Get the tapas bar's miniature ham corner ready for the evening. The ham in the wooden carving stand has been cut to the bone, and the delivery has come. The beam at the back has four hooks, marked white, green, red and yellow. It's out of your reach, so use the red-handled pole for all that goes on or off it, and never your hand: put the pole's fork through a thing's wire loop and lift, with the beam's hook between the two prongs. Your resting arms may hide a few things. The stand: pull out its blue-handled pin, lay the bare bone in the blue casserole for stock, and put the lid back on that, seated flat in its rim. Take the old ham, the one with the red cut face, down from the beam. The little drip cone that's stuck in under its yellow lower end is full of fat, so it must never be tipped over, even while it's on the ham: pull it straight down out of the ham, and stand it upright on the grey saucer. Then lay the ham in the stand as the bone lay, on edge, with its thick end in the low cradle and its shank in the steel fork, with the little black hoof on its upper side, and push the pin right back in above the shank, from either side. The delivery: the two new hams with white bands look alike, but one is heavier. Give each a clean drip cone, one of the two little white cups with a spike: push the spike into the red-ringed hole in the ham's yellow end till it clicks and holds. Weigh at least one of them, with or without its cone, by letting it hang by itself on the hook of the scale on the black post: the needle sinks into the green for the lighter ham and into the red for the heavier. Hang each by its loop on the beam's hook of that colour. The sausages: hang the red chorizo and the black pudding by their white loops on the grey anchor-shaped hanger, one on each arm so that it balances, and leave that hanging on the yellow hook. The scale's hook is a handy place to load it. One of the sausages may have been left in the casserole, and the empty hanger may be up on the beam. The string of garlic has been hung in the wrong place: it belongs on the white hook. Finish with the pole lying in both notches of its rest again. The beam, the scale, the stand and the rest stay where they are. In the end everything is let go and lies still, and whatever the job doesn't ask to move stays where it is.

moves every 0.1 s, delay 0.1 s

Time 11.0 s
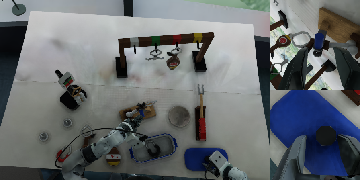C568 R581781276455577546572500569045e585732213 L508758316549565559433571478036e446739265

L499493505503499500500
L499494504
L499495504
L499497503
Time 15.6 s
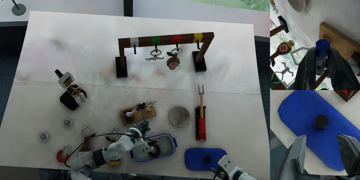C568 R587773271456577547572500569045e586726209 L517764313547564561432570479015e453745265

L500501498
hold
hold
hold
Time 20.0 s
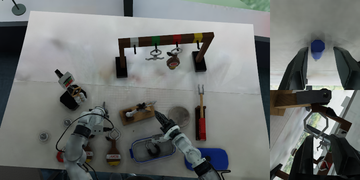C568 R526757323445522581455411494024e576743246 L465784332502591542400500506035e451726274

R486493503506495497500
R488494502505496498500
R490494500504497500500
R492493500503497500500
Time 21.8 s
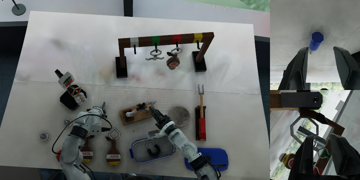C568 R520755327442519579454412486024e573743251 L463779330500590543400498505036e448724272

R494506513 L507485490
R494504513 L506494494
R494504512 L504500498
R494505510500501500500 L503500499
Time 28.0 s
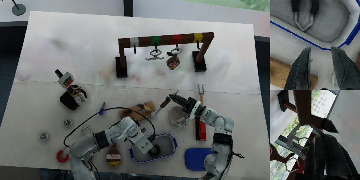C568 R538732333419518556461413471005e573717266 L508768292523596484426507433028e456723277

L517505489493492496500e508498503
L518505489493492496500e507497503
L513505490494493498500
L510504493496495498500
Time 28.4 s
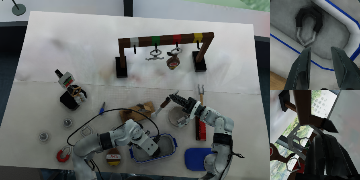C568 R538732333419519556460413471005e573717266 L514770288529593478433503426028e459724277

L509503495498497498500
L508503495498497498500
L509502495497497498500
L509501495497497498500
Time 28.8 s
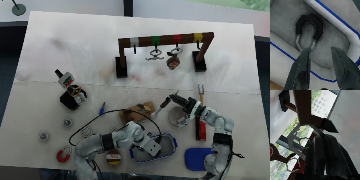C568 R538732333419518556460413471005e573717266 L517772286531592476437501422028e460725278

L509501495498497498500
L508501497498497498500
L506500497
L504499499
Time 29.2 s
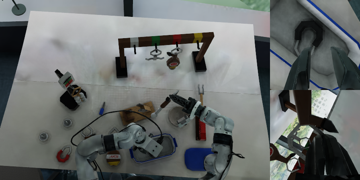C568 R538732333419518556460413471005e573717266 L519772284533591474440500420028e461726278

L502499501
L502499500
L502499500
L502499501
L502500500
hold
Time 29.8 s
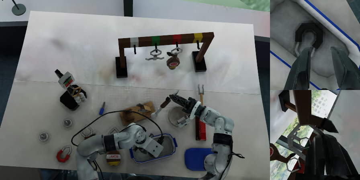C568 R538732333419518556460413471005e573717266 L519772284534590474440500420028e462727278

hold
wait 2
L502508498
L504517496
L505521496
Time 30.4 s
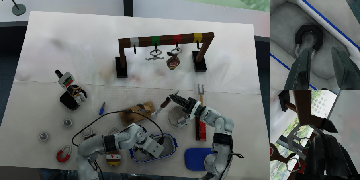C568 R538732333419518556460413471005e573717266 L520773283535590473440500420028e462728277

L504521497
L503518497
L503518497
L503517497501500502500
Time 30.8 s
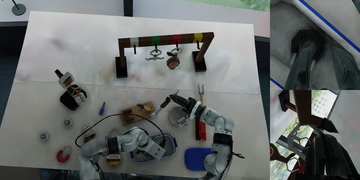C568 R538732333419518556460413471005e573717266 L522780282536590473440500420028e464731277

L503516496
L501511497
L499506499
L498505500500500502473
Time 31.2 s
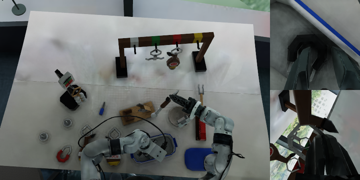C568 R538732333419518556460413471005e573717266 L524783281535590474440500420027e466733276

L497505500500500502473
L496505498500500502486
L496505498500500502487
L496505498500500502487
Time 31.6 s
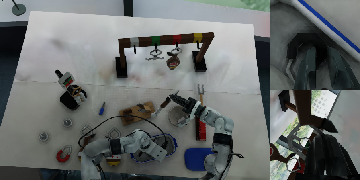C568 R538732333419518556460413471005e573717266 L525783281536590475440502420014e466733276

L496504497
L496494497
L496484497
L497472498
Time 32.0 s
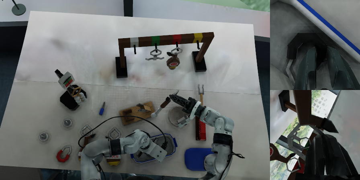C568 R538732333419518556460413471005e573717266 L524783281535591476441501420014e466733276

L501464500
L501466500
L501472500
L500483500
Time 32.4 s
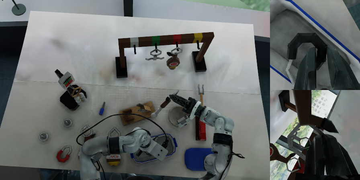C568 R538732333419518556460413471005e573717266 L523772281534591475440500420014e465728278

L500491500
L500495501
L501496501
L500496501
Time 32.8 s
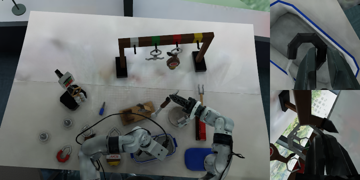C568 R538732333419518556461413471005e573717266 L523770281534591475440500420014e465726278

L500496502
L501497501
hold
hold
hold
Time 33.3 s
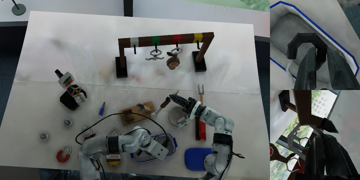C568 R538732333419518556461413471005e574717265 L523769281534591475440501420014e464725278

hold
R500506495494504500496 L494493500500497500490
R500512489488507499496 L488485501500494500490
R496508484486508500496 L481476500500492500490
R493502485487507501496 L478471498500490500490
R494498489490506502496 L481475498500491500490
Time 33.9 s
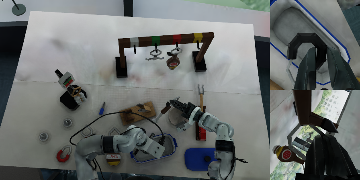C568 R539739328425530559456411490005e578722260 L518763282536591479447501415014e460723278

R495500490490506501496 L481475498499491500490
R497504489489508500496 L479472499499490500490
R498505489489507500496 L479473500499490500490
R497506488488508501496 L479473499499490500490
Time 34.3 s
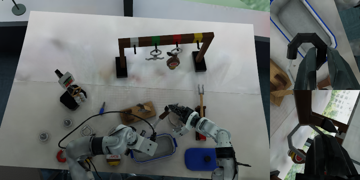C568 R538742324430539560455411506005e581724255 L511753283538591483458501409014e453717276

R498508487486509501496 L477472499499489500490
R499506490489507500496 L482479499499492500490e485481489
R498506489489508500496 L487485498499494500490e488484490
R499511487486510499496 L489489498498495500490
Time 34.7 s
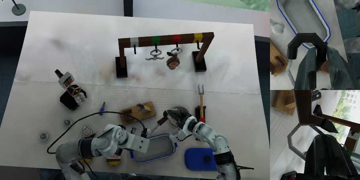C568 R537745319436549559457413524005e584725251 L504743283540591488468502405014e448711273

R499514483483511499496 L492495499498496500490
R499513484482512499496 L496499500
R500515483482512499496
R500516482481512499496 L498501501
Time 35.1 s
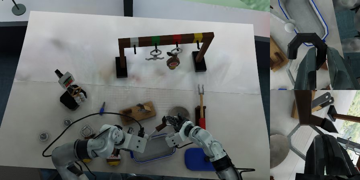C568 R536750313444561556460421547005e585724248 L502741282541590488470501405014e446708271

R501518482481512498496 L498501501e498494497
R501519482481512498496 L498502501e498494497
R502520481481512498496 L499503500
R502519481481512498496 L500503501
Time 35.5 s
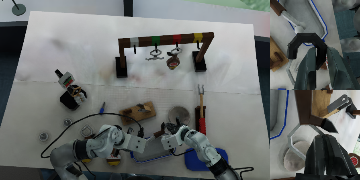C568 R536755307452574547467435568005e585724247 L501741282541590488470501405014e445707270

R501519481481512498496
R500518482481511498496
R500512488487508499496
R501511490489507499496
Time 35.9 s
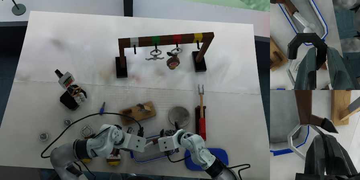C568 R535761300458584535477453585005e585725248 L501742282541591488471500404014e445707270

R501511490490507498496
R500511490490506498496
R500508492492505499496
R501507493493504499496
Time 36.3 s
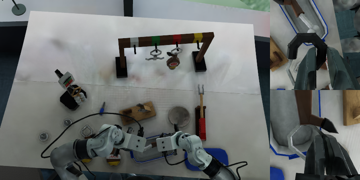C568 R535764297461588528483464592005e584726250 L501742282541591488471500404014e445707270

R500507494494504499496 Le499494498
R500507494494504499496 Le499494498
R500507494494504499496
R500506495495503499496
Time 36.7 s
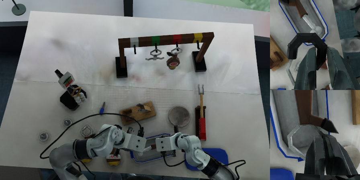C568 R535766294463590522488472595005e583726251 L501741282541591488471500404014e445705270

R500504497497502499496
hold
hold
hold
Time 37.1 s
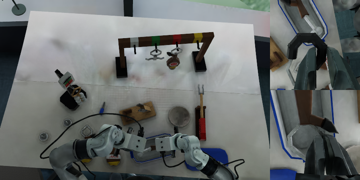C568 R535767293464591519490476596005e583727251 L501742282541591488471500404014e445705270

hold
hold
hold
hold
R500507501497499499496
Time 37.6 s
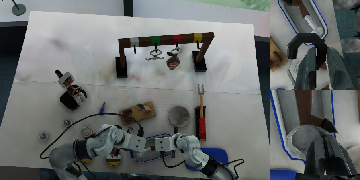C568 R535767293464591519490476597005e582727252 L501742282541591488471500404014e445705270

R499515502493498499496
R499522502493498499496
R501523502496499499497
R502516501
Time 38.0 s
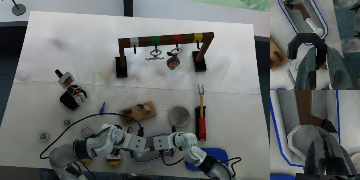C568 R534772293464592512487482598005e581729253 L501742283541591488471500404014e445705270

R502514501
R501513501
R501513501
R501509501
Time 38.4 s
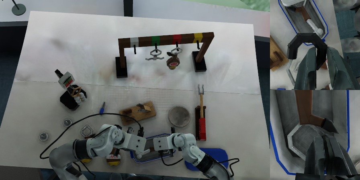C568 R534777293464593511487483598005e580731253 L501742283541591488471500404014e445705270

R501508501
R500508501
R500507500
R500507500
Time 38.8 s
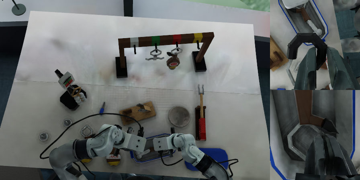C568 R534780293464593511487483598005e580732253 L501742283541591488471500404014e445705270

R500508500
R500506501
R501503500
R501502500
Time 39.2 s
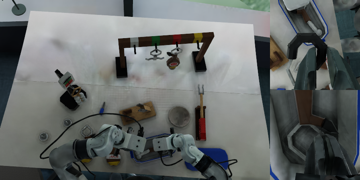C568 R534782293464592511487483598005e579733252 L501742283541591488471500404014e445705270

R501502500500501499514
R501502500500501499510
R501502500500501500506
hold
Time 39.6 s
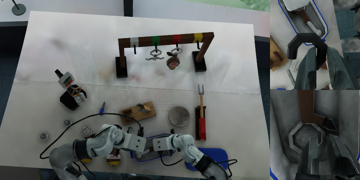C568 R534782293465593512488483598014e579733252 L501742283541591488471500404014e445705270

hold
hold
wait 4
R500487500
R500475500
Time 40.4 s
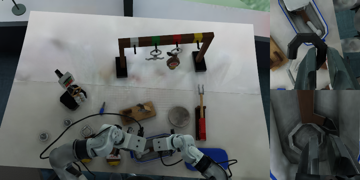C568 R535782293465593512488482598014e579733252 L501742283541591488471500404014e445705270

R501463500499500501500
R503458501499502502500
R513468506497507508533
R522479510495512513533
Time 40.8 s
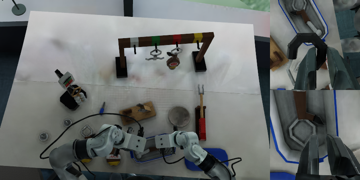C568 R536770295464592514490482598021e581728253 L501742283541591488471500404014e445705270

R529487512495515516519
R531487513496516516500
R532490508498517516500
R534492504499517516500
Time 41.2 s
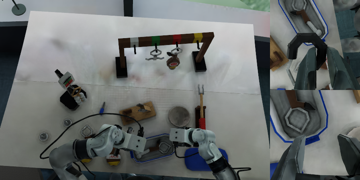C568 R547767297451586516512489599047e585727246 L501742283541591488471500404014e445705270

R536494498500517514500
R536495495501518513500
R524494496502512509500
R522495494503511508500
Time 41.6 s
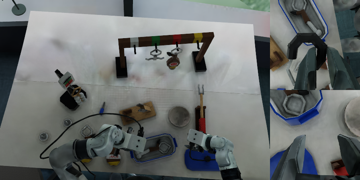C568 R559768294443578525534495594047e588727236 L501742283541591488471500404014e445705270

R526499489503512508500
R529502485502513508500
R528499486504512507500
R528500484504512506500
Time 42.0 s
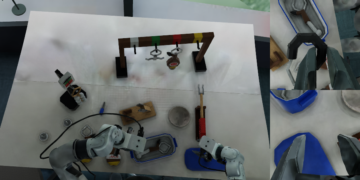C568 R569770288441573534548499587047e589727227 L501742283541591488471500404014e445705270

R529502480503513506500
R520499488503509504500
R519499489503508504500
R518501486502507503500
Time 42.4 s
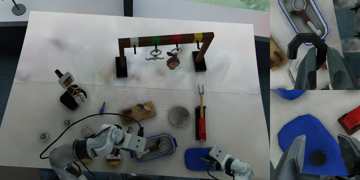C568 R577771281443569544560499580047e588727219 L501742283541591488471500404014e445705270

R519504483501508503500
R515502486501506502500
R513501489501505502500
R509500492501503502500
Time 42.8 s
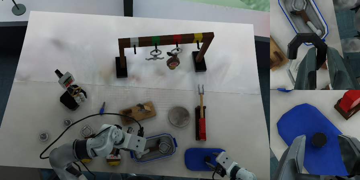C568 R583773276445567550567499574047e587728214 L501742283541591488471500404014e445705270

R507501493500503502500
R506501492500503502500
R506502491499503502500
R506501492
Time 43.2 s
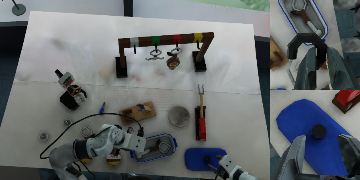C568 R586773274446566553570499572047e586729213 L501742283541591488471500404014e445705270

R507501492500502501500
R507502492500503501500
R505502493
R502501495
